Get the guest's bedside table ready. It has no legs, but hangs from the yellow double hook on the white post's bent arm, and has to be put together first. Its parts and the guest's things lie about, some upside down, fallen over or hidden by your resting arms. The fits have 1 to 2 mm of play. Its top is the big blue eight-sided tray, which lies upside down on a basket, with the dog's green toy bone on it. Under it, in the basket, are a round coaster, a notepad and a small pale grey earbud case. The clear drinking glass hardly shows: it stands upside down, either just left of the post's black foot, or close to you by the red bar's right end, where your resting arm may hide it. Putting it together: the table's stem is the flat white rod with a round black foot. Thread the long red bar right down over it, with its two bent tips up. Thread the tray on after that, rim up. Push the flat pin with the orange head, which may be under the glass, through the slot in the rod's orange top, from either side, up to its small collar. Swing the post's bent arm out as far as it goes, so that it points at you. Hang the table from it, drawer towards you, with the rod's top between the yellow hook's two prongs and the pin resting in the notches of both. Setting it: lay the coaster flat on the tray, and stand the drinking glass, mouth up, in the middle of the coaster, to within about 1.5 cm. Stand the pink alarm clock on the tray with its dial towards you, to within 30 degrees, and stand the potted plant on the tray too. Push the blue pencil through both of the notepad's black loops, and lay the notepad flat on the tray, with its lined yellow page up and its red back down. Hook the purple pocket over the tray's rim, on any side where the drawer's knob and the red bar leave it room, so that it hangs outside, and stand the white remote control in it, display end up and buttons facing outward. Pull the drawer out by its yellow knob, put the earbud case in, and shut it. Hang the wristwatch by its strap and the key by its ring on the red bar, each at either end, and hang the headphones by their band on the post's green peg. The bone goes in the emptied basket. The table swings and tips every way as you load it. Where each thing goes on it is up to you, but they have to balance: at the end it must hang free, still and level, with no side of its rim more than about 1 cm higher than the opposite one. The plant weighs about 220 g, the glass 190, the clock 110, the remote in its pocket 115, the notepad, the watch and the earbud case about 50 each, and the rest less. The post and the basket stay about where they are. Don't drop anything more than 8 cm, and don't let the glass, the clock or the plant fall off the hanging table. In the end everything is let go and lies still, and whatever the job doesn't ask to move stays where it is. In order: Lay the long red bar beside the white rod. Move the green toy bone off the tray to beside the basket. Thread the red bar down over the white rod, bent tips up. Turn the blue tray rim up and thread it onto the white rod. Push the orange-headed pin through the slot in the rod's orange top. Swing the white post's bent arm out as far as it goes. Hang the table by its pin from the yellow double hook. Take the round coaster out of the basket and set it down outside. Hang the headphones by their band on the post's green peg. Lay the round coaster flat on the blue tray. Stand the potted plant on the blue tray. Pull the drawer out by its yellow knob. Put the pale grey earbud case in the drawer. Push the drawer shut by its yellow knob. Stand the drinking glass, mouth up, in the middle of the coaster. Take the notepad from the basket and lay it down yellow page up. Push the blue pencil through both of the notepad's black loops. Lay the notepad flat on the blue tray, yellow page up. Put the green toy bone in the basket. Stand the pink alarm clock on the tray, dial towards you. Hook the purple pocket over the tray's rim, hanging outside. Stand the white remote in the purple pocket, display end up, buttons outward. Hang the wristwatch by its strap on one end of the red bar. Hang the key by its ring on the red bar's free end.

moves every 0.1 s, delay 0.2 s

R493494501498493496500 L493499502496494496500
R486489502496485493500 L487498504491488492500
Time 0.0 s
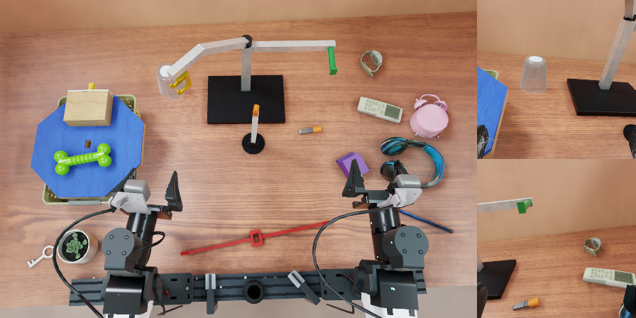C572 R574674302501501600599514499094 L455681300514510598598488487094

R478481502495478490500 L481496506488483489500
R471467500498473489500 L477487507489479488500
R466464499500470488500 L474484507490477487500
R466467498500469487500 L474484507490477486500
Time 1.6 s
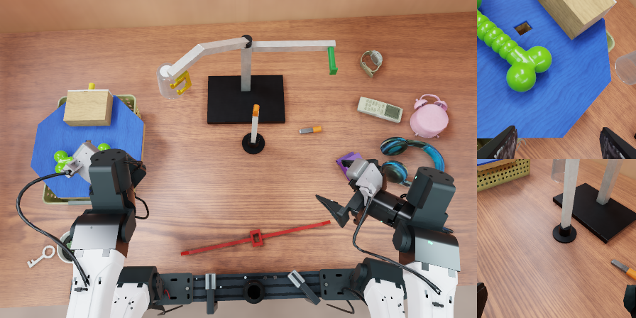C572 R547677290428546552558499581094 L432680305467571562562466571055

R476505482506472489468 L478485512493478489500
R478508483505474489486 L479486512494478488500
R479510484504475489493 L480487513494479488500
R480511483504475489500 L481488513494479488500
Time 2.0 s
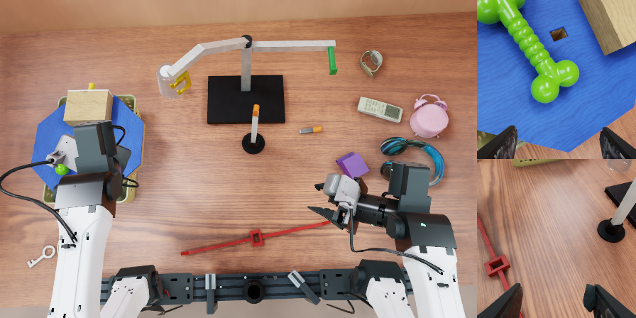C572 R538683282421555527531498595041 L426679306464584541540473588055

R480512484503476489500 L482490513493479488500
R479513484502476489500 L481491513493479488500
R480517486501478490500 L482491514493480489500
R481522488501480491500 L483492513494481489500
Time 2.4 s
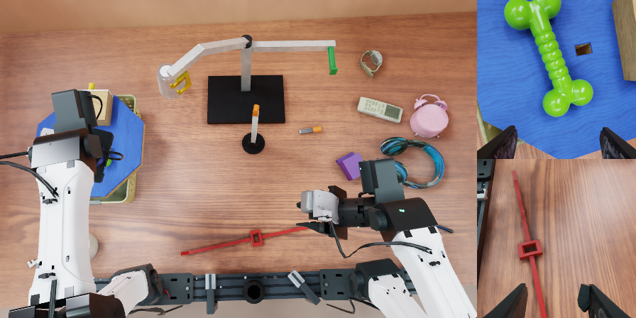C572 R531690273424564502503500600041 L420677307468592521516483597055

R486517494503485494500 L487494512496485492500
R492521498503491496500 L488495511497486493500
R496525500503495499500 L489495510497488494500
R499528498500497499500 L488496510497488494500
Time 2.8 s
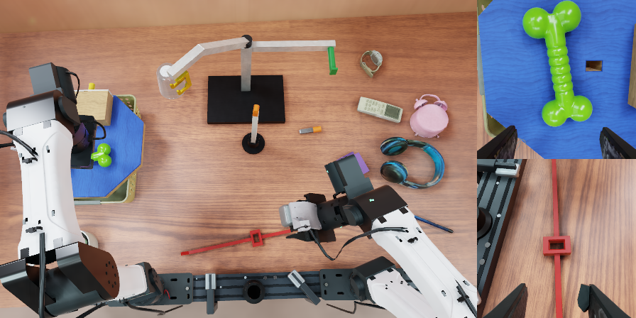C572 R526697270430570488485501599041 L416675309475597507499492600055

R499525496 L489497509497490495500
R498515498 L492498508499492497500
R498507498 L493504507500494498500
R498502500 L493507505500495498500
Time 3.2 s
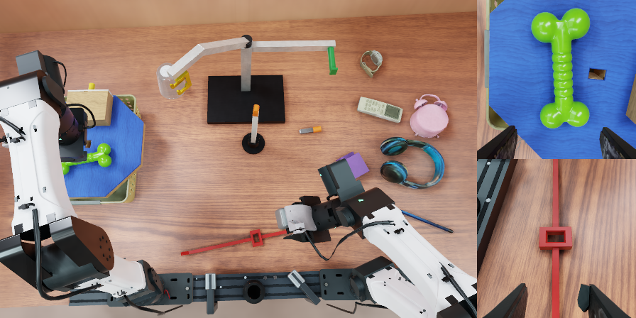C572 R526706269431571487483502599041 L413674311480598500489498599055

R498501500 L492509505499496498500
R498500500 L493510504498496498500
L494511504498496498500
L494510504499496498500
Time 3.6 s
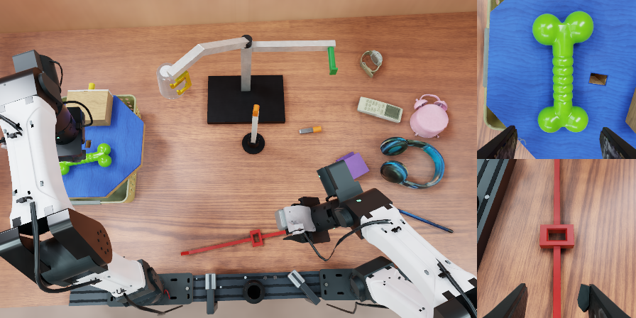C572 R526706269431571487483502599041 L412676311482598498485500599055

L493510504499496498500
L494509504499497499500
L495508504
L496506504
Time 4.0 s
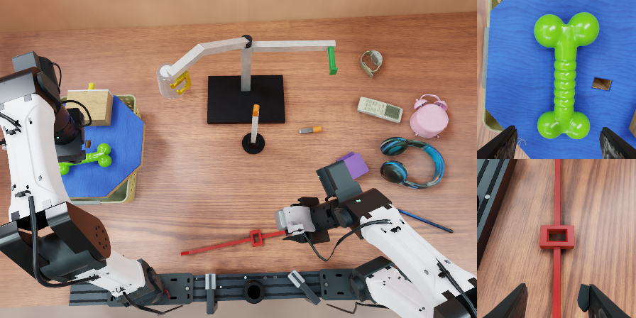C572 R526707269431571486482502598041 L411678311483599496483501599055

L496505504
L496505503
L496505503
L497504503
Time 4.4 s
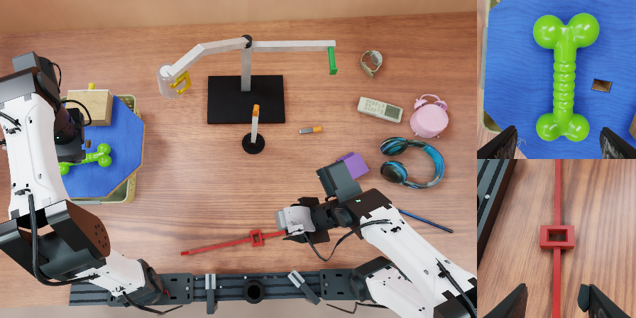C572 R526707269431571486482502598041 L411679311483599496483501598055

L498502502
L499500502
L499499501
hold
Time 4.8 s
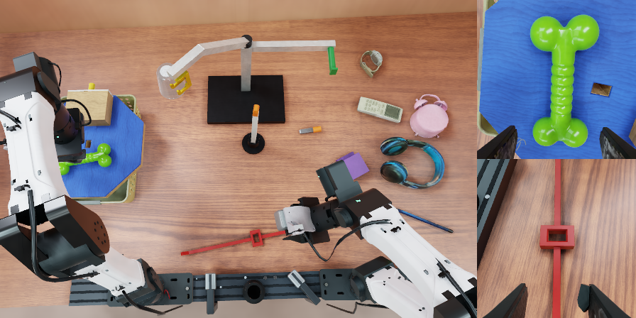C572 R526707269431571486482502598041 L410680312484599495482502598055

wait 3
R499511500 L497512501
R499521500 L495523501
R500520496 L498525495
R501519495 L500526491496502498500
R500517498 L500525493497502499500
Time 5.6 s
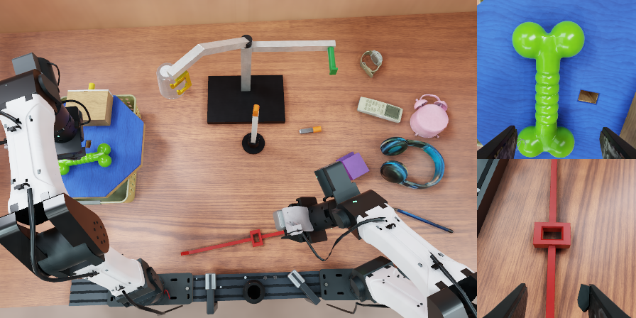C572 R526712269431571487481500598041 L408684314482598498480498598055

R501517498 L500525491497503499500
R501513497 L501521490496503498500
R501510498 L501517491496502498500
R501509499 L502515492497502499500
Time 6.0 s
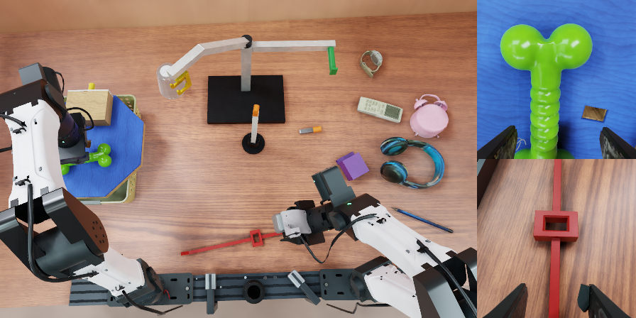C572 R525717269431571487481500598041 L407690314482598498480498598055

R501509499 L503516492496502499500
R501509499 L503516491496502498500
R501508499 L502516492496502499500
R501508499 L502517492496502498500
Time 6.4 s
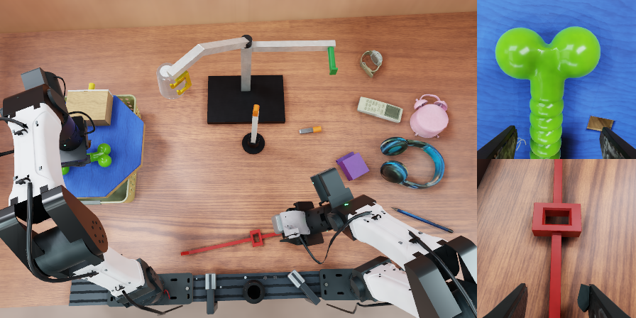C572 R525720269431571487481500598041 L407693314482598499480498598055

R500506499 L503515491496503498500
R501503499 L503511492496503499500
R501501499 L503508492496502499500
L503507492497502499500
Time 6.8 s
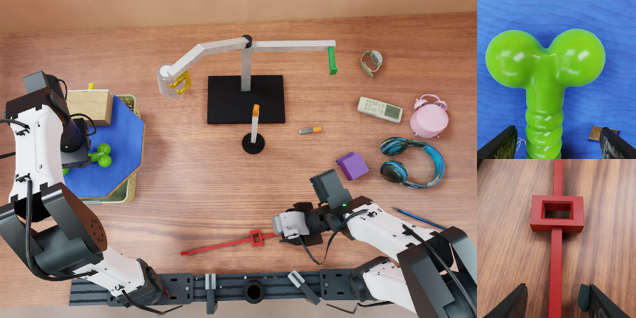C572 R525722269431571486481500598041 L406695314482598498480498598055

L503507493497502499500
L503507492497502499500
L503505494497502499500
L502503496
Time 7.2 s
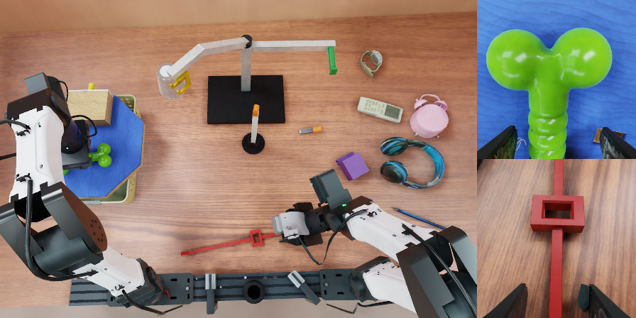C572 R525722269431571486481500598041 L406696313483598498481499598055

L501501498
hold
hold
hold
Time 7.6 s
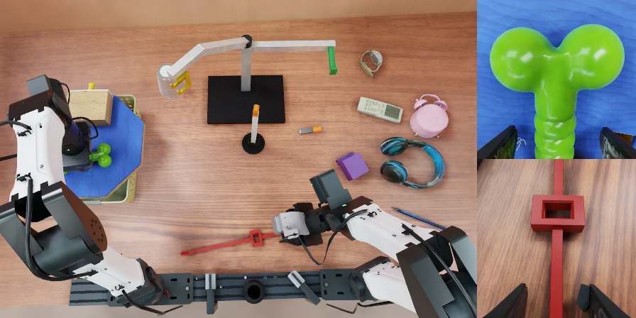C572 R525722269431571486481501598041 L407697312483599496482501598055

R500500499500500500460 L500500499500500500460
R500500499500500500460 L500500500500500500460
R500500500500500500485 L500500500500500500465
R500500500500500500494 L500499501500500500478
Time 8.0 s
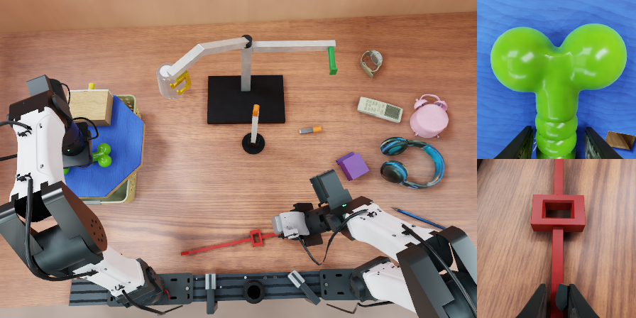C572 R526722269431571486482501598011 L407697312484599496483501598029

R500500500501500500494 L500499501500500500478
R500500500501500500494 L500499501501500500478
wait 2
R500492501 L500492500
R500485501 L500484500
R499473504 L496472501501501500490
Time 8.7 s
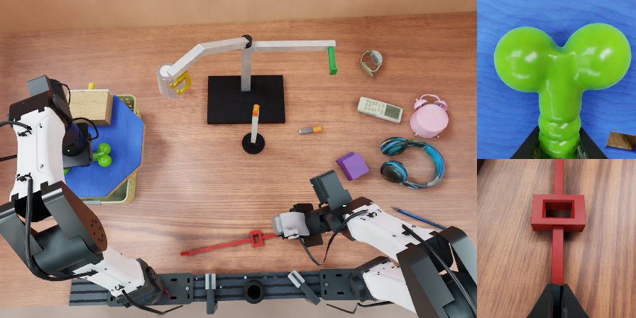C572 R526722269431571486482502598007 L407697312484599496483501598022

R496464511503500501494 L492461504503502501490
R492457527506500502494 L479468504505507502490
R490456537507501502494 L470479499505512502490
R491458541507501502494 L465487494504516502490
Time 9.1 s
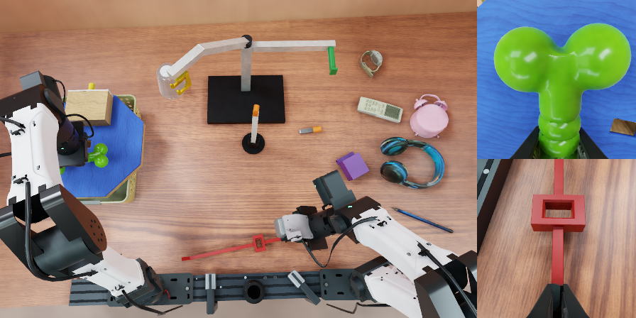C572 R526714267432571483482507598007 L405691310485599494484504599022

R494469533506500502494 L474487498504515502490
R496470532505500501494 L474487499504517502490
R497467532504499501494 L472488498504518501490
R496460539506500502494 L465488496505519502490
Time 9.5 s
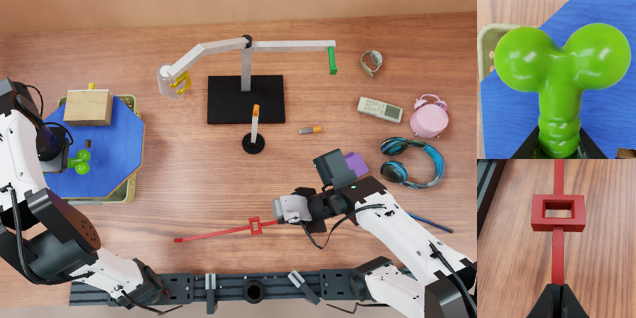C572 R525704275432572484484506599007 L397691306485599494497505600022

R496468533507499502494 L472489500505516502490
R498468531506500502494 L472489501504517502490
R500466531505500502494 L470490501504518502490
R500460537506501502494 L463492498504519502490
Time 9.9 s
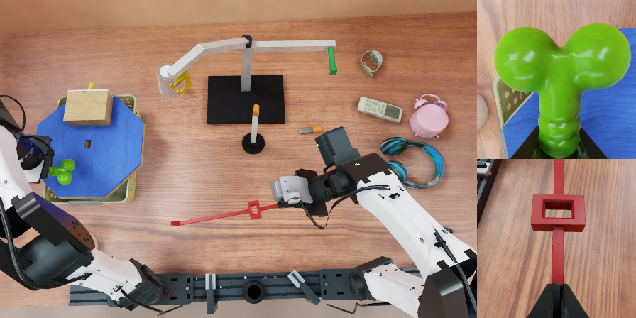C572 R524696282432572486485505599007 L389690302486599497509504599022

R499467530506500502494 L471493500504516502490
R499468530505501502494 L471493501504517502490
R500466531504502502494 L469493501504519502490
R500461538505503502494 L464493499504520502490
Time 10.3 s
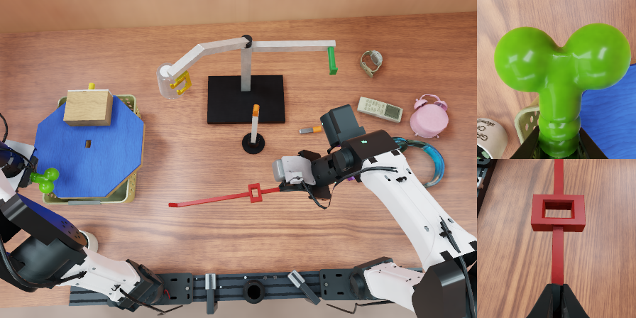C572 R524686291432572487487505599007 L379691299486599500525503597022

R499468531505502502494 L471493500504516502490
R499469531505503501494 L472494501504517503490
R499467531503504501494 L471494502504518503490
R500462538504506501494 L466495500504519503490
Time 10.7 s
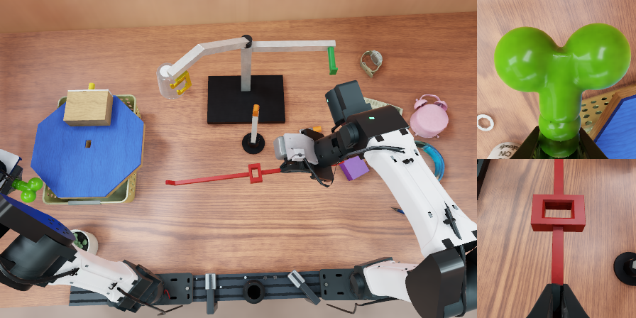C572 R524677299431572491490504599007 L371692296487599502538503593022

R501471531503506501494 L473495501504516503490
R501472531502507500494 L475497502504516502490
R501471532501508500494 L474498503504518503490
R501466539502510500494 L471501502504519503490
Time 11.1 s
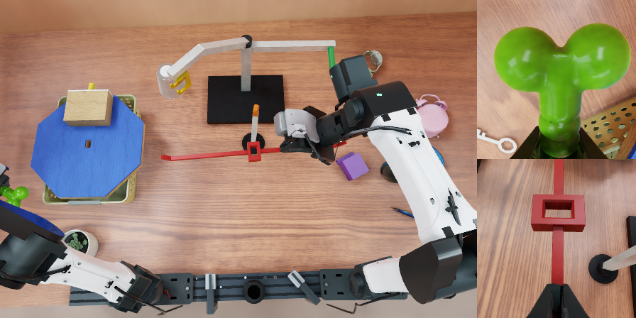C572 R524667308430571495495502600007 L363693293489599505553502585022

R502474531501509500494 L477500502504515503490
R503474531501510500494 L482504505504516503490
R504472533500511500494 L485508507505517503490
R505467538501513500494 L486513506504518502490
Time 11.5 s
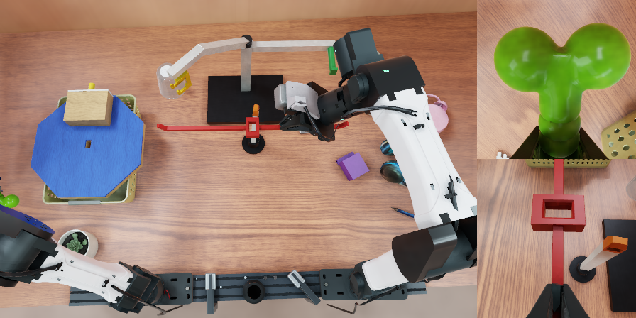C572 R523659317430571501503502600007 L357697291490599507565501576022

R505474530501510500493 L491513504503514501490
R505495521501508499494 L502522506502513500490
R504514515500506499494 L511530509502513500490
R504525514500505499494 L517535510502513498490
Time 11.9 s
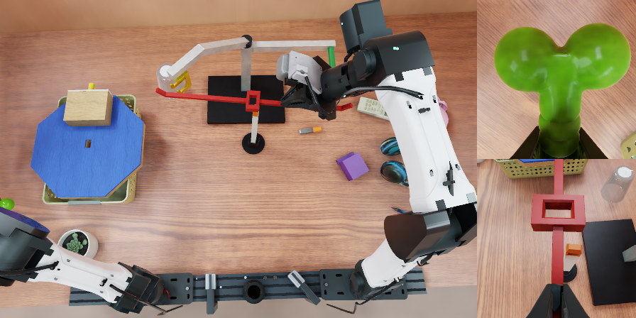C572 R523652325430571508513502599007 L353702292488599511575502566022

R505520507499504499494 L514523509502510499490
R508512503499504497494 L511518512503509500490
R510508503500504495493 L508517512503507500490
R510507503500504494493 L509517511502506499490
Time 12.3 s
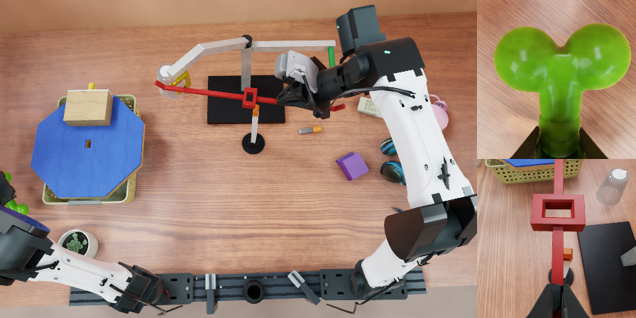C572 R522656328426567509514503599007 L356712292491599511581501559022

R510506504501503494493 L508516510502505499490
R510506504501503494493 L507514509502505499490
R510506504501503494493 L505513508502503499490
R510506504501503494493 L504511508502503499490
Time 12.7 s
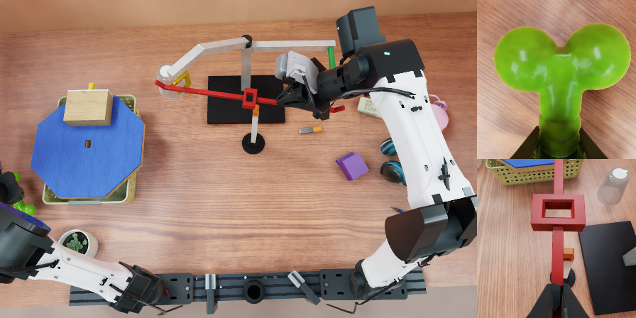C572 R522657328426567508515504599007 L358718293491599512583501555022

R509506504501503494494 L503510508503502499490
R508506503501503495493 L504510508503502499490
R507507503500502495493 L504510508502502499490
R506507503499502496493 L503510507
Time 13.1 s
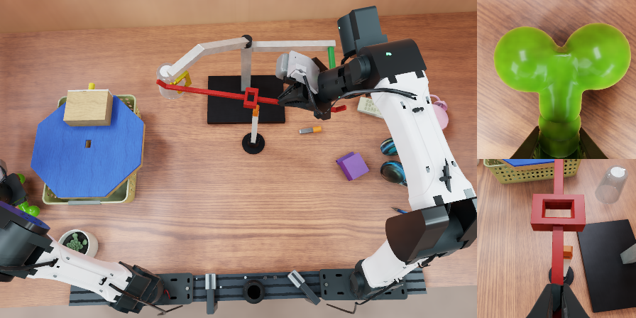C572 R523656328427568510516502599007 L358721293491599512584501554022

R504507503499501497493 L503507507
R504506503500501497493 L503504508
R503506503 L503502508
R502505502 L503502507
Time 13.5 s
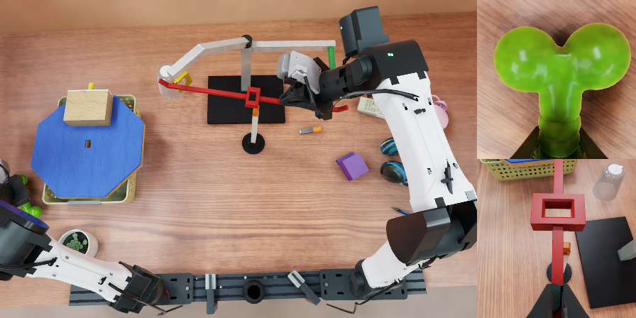C572 R524657328429569511516501599008 L358722293491599512584501554022

R500504501 L503503507
R499503500 L503503507
R499502500 L503502507
R498502500 L503502507
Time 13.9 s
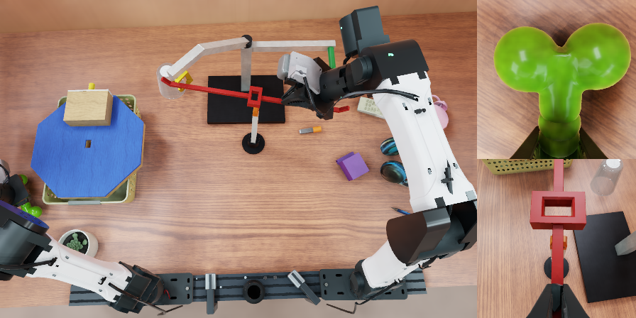C572 R524657329430571512517500599007 L358722293491599512584501554022

R498502500 L503502507
R498501500 L503502507
L503502506
L503502507
R498498499 L503502506
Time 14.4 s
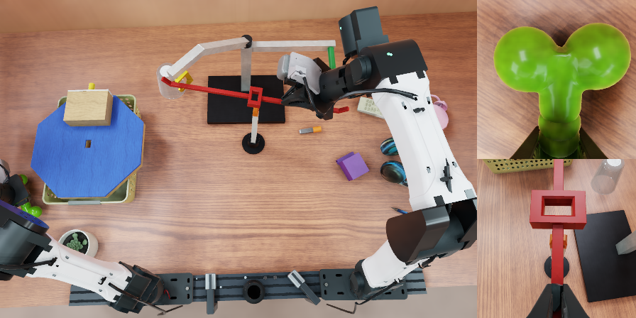C572 R525658329431571511517501599007 L358722293491599512584501554022

R499498499 L503502505
R499498499 L503502505
R499498499 L503502504
R499498499 L503502503
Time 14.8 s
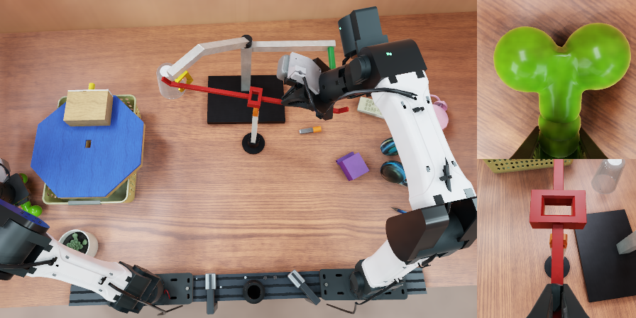C572 R525658329431571511517501599007 L358722294491599513584501554022

R499498499 L503502503
R499498499 L503502502
R499498499 L503502502
R499498499 L503501502
R499498499 L503501502
R499498500 L502501502
R499498500 L502501502
R499498500 L502501502
R501503501499500497494 L501500502
R503508502498500493494 L500499501500500500490
R502511503499500493494 L500499501500500500518
R503514505501499493494 L500499501500500500518
R503515505503499494494 L499499501500500500515
R503519503502499493494 L495498495
